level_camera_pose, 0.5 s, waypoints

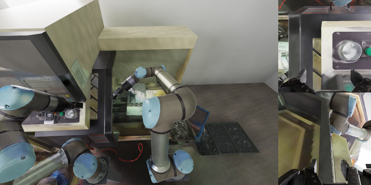R -212 629 524, -74 35 -57, 3 -83 -56, 51. L -381 504 352, 0 87 49, -100 1 -2, 87. Camera 1266, -1 74 68, 100 1 0
R447657381426535443503417444051 L405626338500587549400501498087

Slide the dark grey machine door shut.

R443658380426536443503417444016 L405626338500587549400501498088
